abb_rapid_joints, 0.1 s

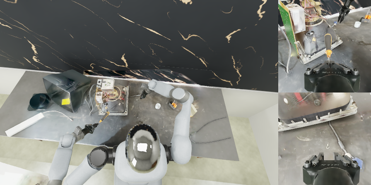R joints 30 78 -108 61 80 -21 -36, 604 -35 76, 9 35 -93, 97 -25 0, 28. L joints 143 -46 -83 -121 -40 13 43, 296 354 164, 62 -49 -61, -62 -78 0, 3. Camera -88 29 1347, 51 -3 -86, -3 -100 2
T_ROB_R: MoveAbsJ [30.3,77.6,-108.0,61.3,80.4,-21.3,-35.8], vmax, fine, tool0;
T_ROB_R: g_MoveTo 27.5;
T_ROB_L: MoveAbsJ [142.8,-45.6,-83.0,-121.1,-40.0,12.6,42.8], vmax, fine, tool0;
T_ROB_L: g_MoveTo 2.9;

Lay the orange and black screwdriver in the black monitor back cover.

T_ROB_R: MoveAbsJ [25.5,80.1,-107.6,55.3,80.1,-19.7,-36.4], vmax, fine, tool0;
T_ROB_R: g_MoveTo 26.8;
T_ROB_L: MoveAbsJ [142.6,-48.2,-86.0,-115.9,-42.2,13.7,42.6], vmax, fine, tool0;
T_ROB_L: g_MoveTo 0.0;
